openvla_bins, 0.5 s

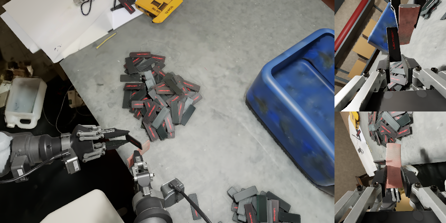R -71 108 640, -25 -50 83, 2 86 52, 26. L -103 62 676, 97 -14 19, 3 86 51, 20. Camera 763, 0 -36 -93

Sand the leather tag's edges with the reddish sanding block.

122 124 134 128 129 128 1 127 127 129 128 127 128 0
